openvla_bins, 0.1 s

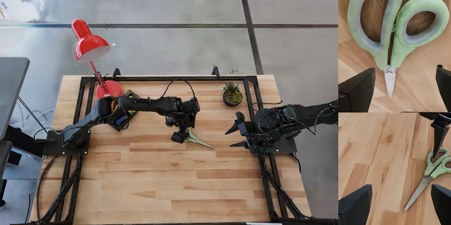R 254 112 883, -75 42 51, -22 -89 41, 50. L 105 95 1036, 44 56 70, 43 -82 39, 50. Camera 1026, 1 -42 -91

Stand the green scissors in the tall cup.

128 128 128 128 128 128 159 132 134 130 129 130 131 161
